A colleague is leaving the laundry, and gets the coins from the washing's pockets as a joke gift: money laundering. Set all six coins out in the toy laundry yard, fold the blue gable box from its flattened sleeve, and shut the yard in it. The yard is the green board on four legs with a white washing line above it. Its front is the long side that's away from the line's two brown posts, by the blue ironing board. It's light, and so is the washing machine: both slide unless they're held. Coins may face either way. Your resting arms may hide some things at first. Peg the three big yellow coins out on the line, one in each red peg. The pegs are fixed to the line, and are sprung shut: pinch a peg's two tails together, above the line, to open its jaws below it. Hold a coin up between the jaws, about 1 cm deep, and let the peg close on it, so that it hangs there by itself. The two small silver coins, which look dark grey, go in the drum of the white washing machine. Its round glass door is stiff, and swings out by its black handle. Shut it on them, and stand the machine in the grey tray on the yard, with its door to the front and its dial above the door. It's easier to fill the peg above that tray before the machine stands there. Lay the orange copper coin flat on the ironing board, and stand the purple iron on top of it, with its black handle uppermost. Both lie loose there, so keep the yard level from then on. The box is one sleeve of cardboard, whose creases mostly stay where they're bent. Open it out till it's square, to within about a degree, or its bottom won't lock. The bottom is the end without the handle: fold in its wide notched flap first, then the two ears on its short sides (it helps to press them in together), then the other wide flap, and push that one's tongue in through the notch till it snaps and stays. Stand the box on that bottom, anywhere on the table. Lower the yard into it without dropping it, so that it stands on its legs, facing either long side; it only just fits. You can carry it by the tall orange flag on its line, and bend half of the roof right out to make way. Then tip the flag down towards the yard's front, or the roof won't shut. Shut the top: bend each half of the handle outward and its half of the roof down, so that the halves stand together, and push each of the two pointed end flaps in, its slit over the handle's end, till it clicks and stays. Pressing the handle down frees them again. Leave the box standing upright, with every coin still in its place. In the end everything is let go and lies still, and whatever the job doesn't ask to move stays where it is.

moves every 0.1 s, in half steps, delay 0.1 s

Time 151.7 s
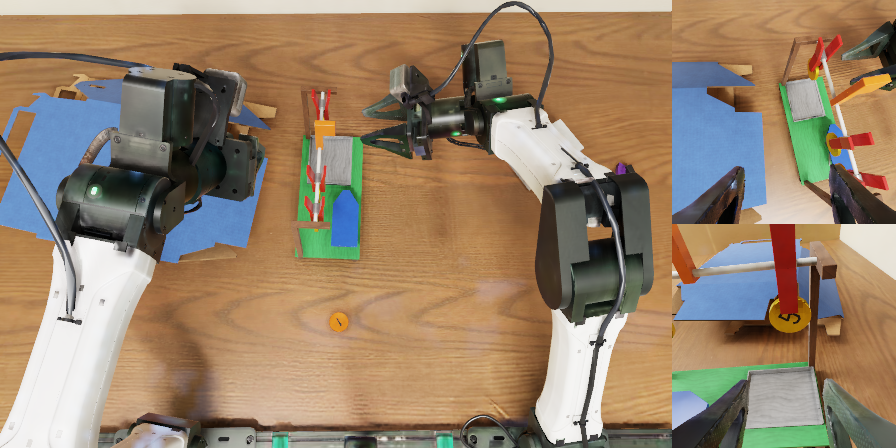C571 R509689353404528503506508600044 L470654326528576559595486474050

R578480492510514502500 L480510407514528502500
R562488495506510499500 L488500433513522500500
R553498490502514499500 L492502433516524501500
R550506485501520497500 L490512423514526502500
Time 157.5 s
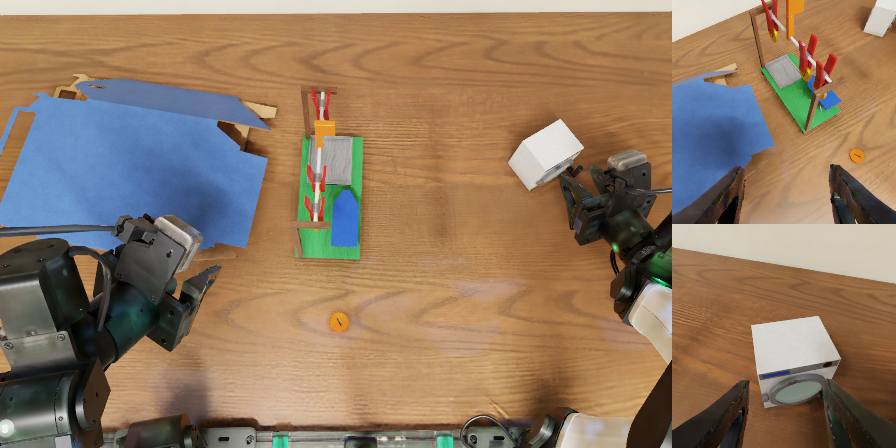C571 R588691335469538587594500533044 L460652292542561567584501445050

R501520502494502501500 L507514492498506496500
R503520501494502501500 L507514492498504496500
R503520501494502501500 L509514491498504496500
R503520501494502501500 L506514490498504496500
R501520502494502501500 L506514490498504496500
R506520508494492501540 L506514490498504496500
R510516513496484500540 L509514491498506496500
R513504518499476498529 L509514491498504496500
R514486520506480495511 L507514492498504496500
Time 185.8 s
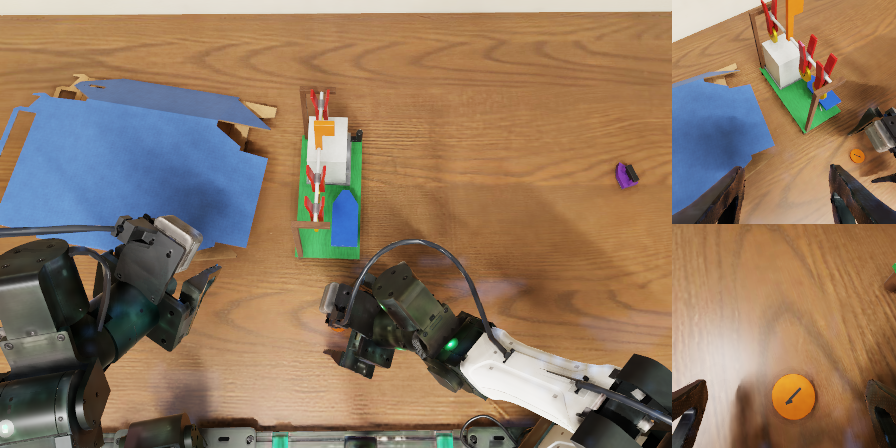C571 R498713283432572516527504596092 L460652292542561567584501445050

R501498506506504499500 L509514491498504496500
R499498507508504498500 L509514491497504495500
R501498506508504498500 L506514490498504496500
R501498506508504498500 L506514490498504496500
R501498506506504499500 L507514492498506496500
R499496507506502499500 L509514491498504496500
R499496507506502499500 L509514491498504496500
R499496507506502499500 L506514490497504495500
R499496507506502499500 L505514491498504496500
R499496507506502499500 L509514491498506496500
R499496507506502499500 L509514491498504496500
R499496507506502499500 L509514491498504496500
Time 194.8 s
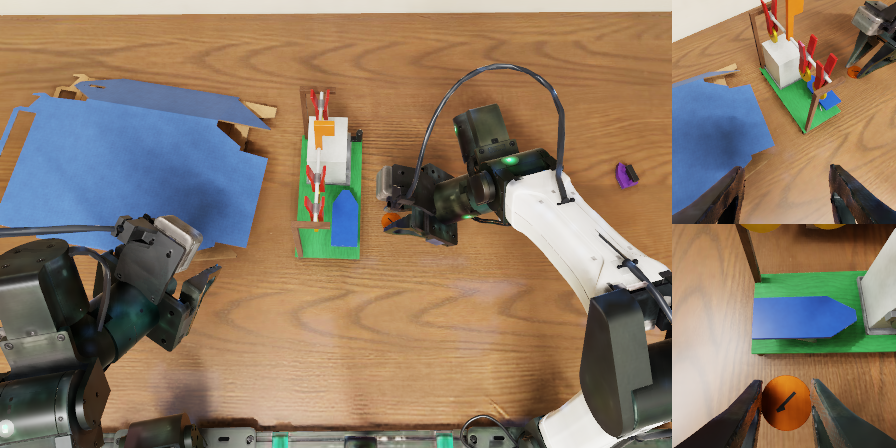C571 R517696317431572499504504600029 L460652292542561567584501445050

R443482511505500506500 L506514490498504496500
R454488511 L509514491498504496500
R460488514504504505500 L509514491498504496500
R465490514 L506514490498504496500
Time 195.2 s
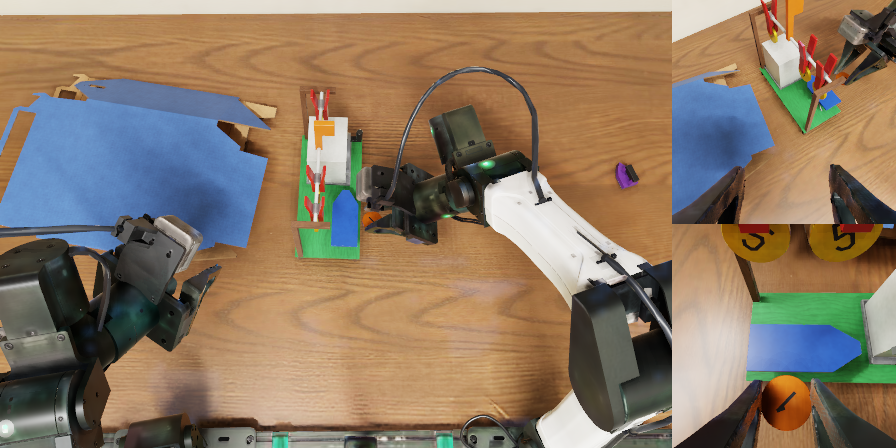C571 R510697318429571499501503600029 L460652292542561567584501445050

R469490510 L505514491498504496500
R476494509 L506514490498504496500
R477494508 L509514491498504496500
R477498508 L507514492498504496500
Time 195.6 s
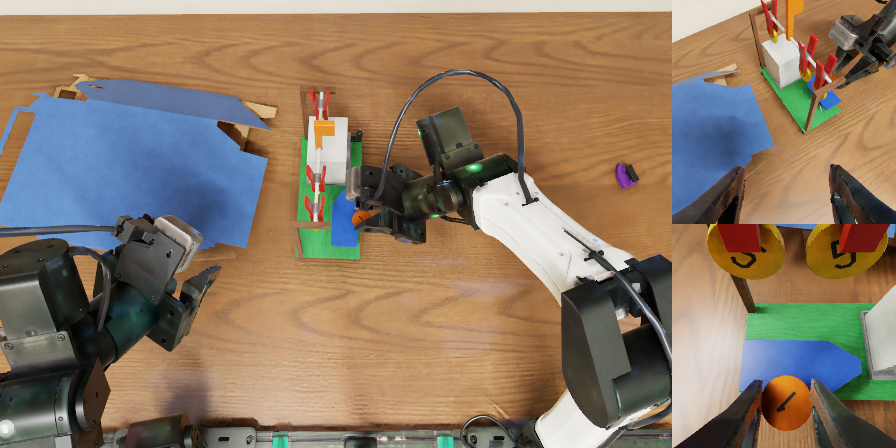C571 R506698319429570500502502600029 L460652292542561567584501445050

R478500506 L506514490498504496500
R482498504 L506514490498504496500
R486494502 L507514492498504496500
R488490503 L507514492498504496500
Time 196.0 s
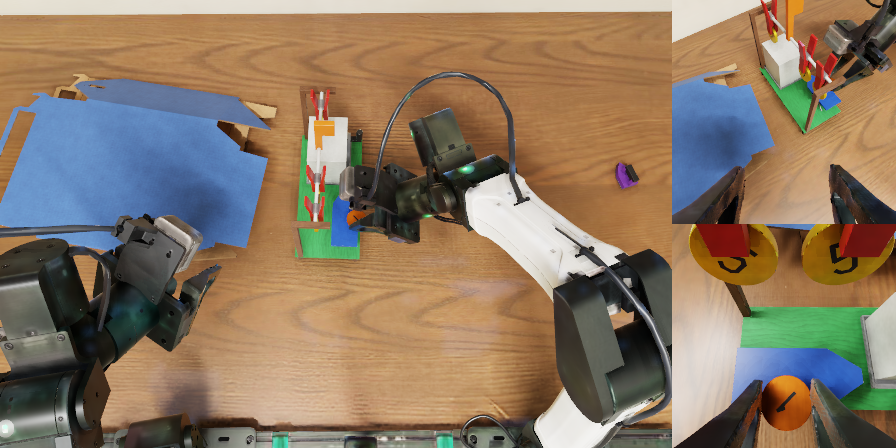C571 R504699319429570500502502600029 L460652292542561567584501445050

R490490502 L509514491498504496500
R490490502 L506514490498506496500
R490490502 L506514490498504496500
R490490502 L509514491498506496500
R490490502 L509514491498504496500
R490490502 L509514491498504496500
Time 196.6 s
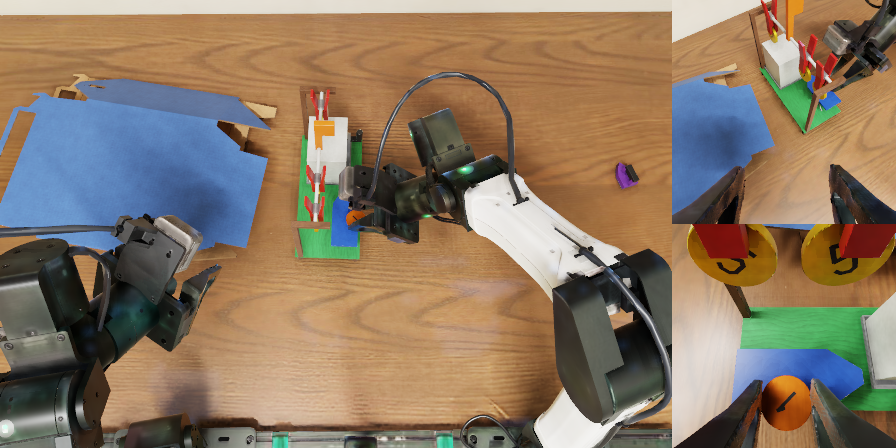C571 R504699319429570500502502600029 L460652292542561567584501445050

R492490502 L506514490498504496500
R496492502 L505514491498504496500
R499492503 L506514490498504496500
R499492503 L509514491498504496500
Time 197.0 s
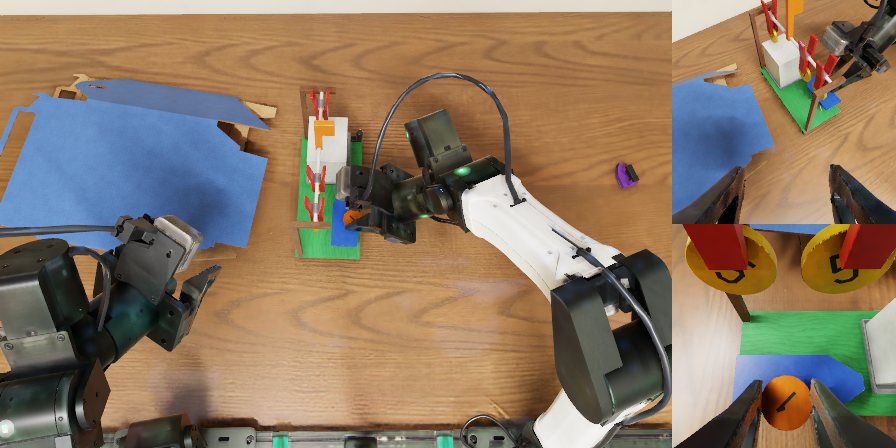C571 R503699319429570501503502600029 L460652292542561567584501445050

R499492503 L509514491498504496500
R499492503 L506514490498504496500
R499492503 L505514491498504496500
R499492503 L506514490498504496500
R499492503 L509514491498504496500
R499492503 L509514491498504496500
R499492503 L506514490498504496500
R499492503 L505514491498504496500
R499492503 L506514490498504496500
R499492503 L509514491498504496500
R499492503 L507514492498504496500
R499492503 L506514490498504496500
R499494503 L506514490498504496500
R499494503 L507514492498506496500
R498496501 L509514491498504496500
L509514491498504496500
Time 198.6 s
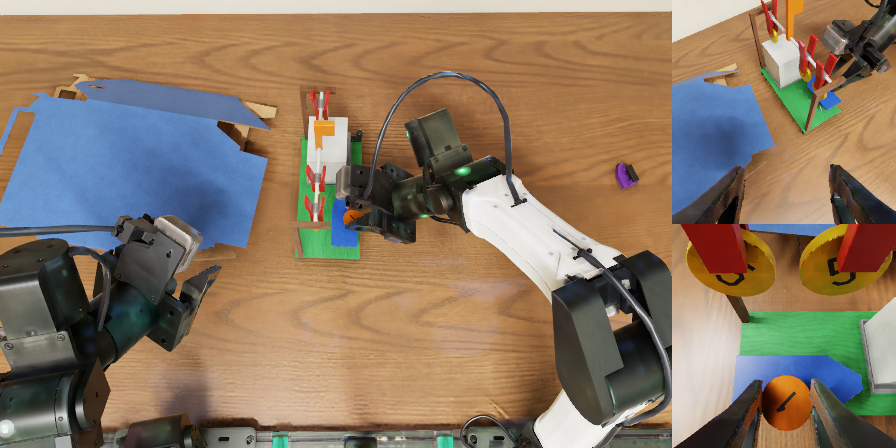C571 R503698319429570501503502600029 L460652292542561567584501445050

L506514490498504496500
L505514491498504496500
L506514490498504496500
R491504500 L509514491498504496500
R487508500 L509514491498504496500
R486510498 L506514490498504496500
R492518497 L505514491
R495524498495502498500 L506514490498504496500
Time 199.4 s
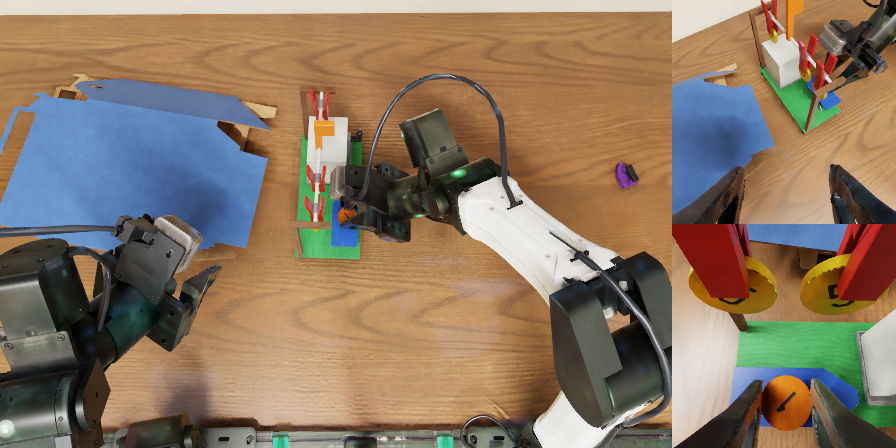C571 R501698320428569502502499600029 L460652292542561567584501445050

R496528497492502497500 L509514491498504496500
R499534494491502495500 L509514491498504496500
R501542493491502495500 L506514490498504496500
R502542495491502495500 L505514491498504496500
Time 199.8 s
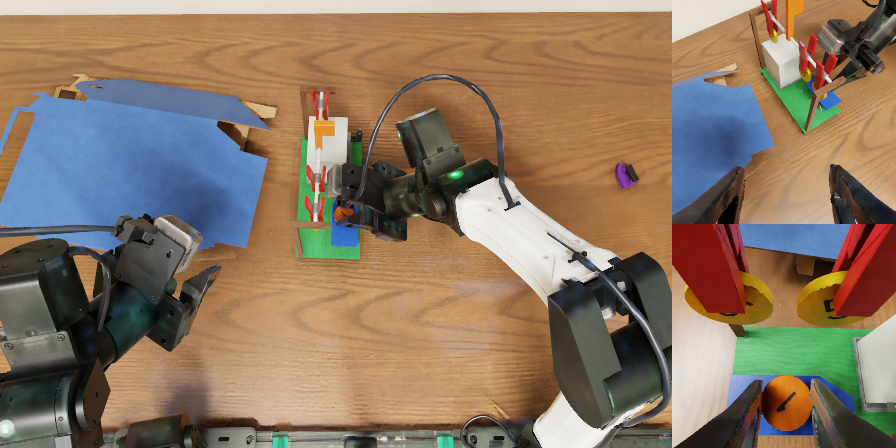C571 R500697320427568504502497600029 L460652292542561567584501445050

R506544488488502494500 L506514490498504496500
R507544486486502493500 L509514491498504496500
R507544486486502493500 L509514491498504496500
R507544486487500495500 L506514490498504496500
R507544486487500495500 L505514491498504496500
R507544486487500495500 L506514490498504496500
R507542486487500495500 L509514491498504496500
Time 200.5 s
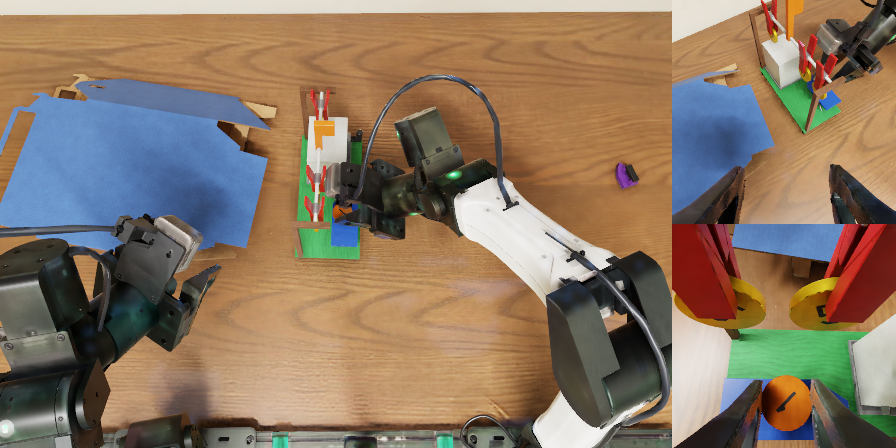C571 R499697321427568505503496600029 L460652292542561567584501445050

R507540486487500495500 L509514491498504496500
R507534488489500496500 L506514490498504496500
R506526488491500495500 L505514491498504496500
R506526488491500495500 L506514490498504496500
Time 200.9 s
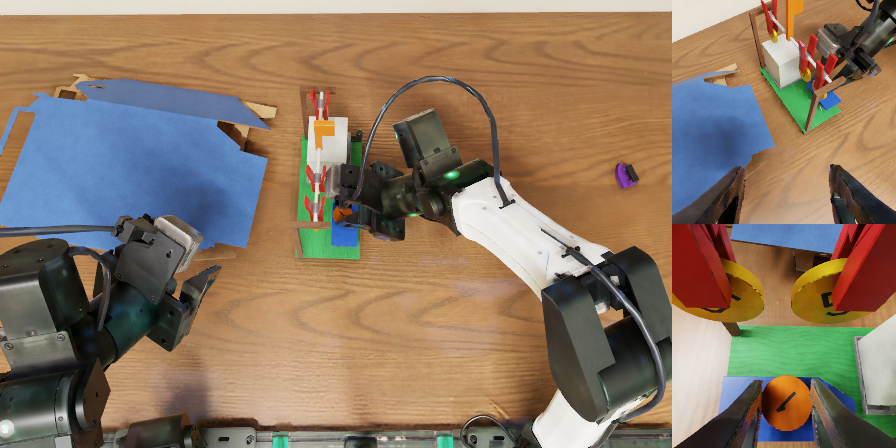C571 R499699321428569504503498600029 L460652292542561567584501445050

R506526488492500497500 L509514491498504496500
R506526488492500497500 L509514491498504496500
R506526488491500495500 L506514490498504496500
R506526488491500495500 L505514491498504496500
R506526488492500497500 L506514490498504496500
R506526488492500497500 L509514491498504496500
R506526488491500495500 L509514491498504496500
R506526488491500495500 L506514490498504496500
R506526488492500497500 L505514491498504496500
R506526488492500497500 L506514490498504496500
R506526488491500495500 L509514491498504496500
R506526488491500495500 L509514491498504496500
R506526488492500497500 L506514490498504496500
R506526488492500497500 L505514491
R510530484491500495500 L506514490498504496500
R512534479491500495500 L509514491498504496500
R514536478492500497500 L509514491498504496500
R511530481492500497500 L507510492498504496500
R509522487495500498500 L506508493
R505514496 L506508495
